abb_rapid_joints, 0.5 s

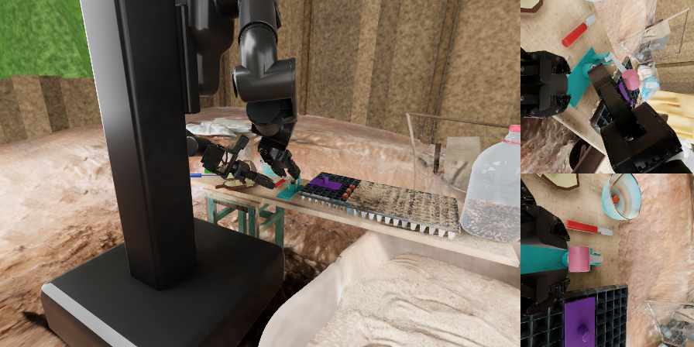R joints 43 -24 12 -122 -25 20 -25, 255 -221 83, 71 0 -70, -1 -100 0, 32. L joints -9 18 -86 -81 21 -3 30, 201 -169 54, 58 -66 -48, -75 -66 -1, 0. Camera -701 -649 447, 82 48 -32, 51 -86 0
T_ROB_R: MoveAbsJ [43.2,-24.1,12.4,-122.0,-25.4,20.2,-24.6], vmax, fine, tool0;
T_ROB_R: g_MoveTo 31.5;
T_ROB_L: MoveAbsJ [-9.2,18.4,-86.2,-80.7,21.4,-3.3,30.3], vmax, fine, tool0;
T_ROB_L: g_MoveTo 0.0;

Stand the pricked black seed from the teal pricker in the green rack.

T_ROB_R: MoveAbsJ [36.8,-22.0,13.5,-115.0,-25.1,20.1,-23.3], vmax, fine, tool0;
T_ROB_R: g_MoveTo 31.0;
T_ROB_L: MoveAbsJ [-11.8,24.7,-89.6,-80.1,8.6,-12.9,32.1], vmax, fine, tool0;
T_ROB_L: g_MoveTo 30.0;
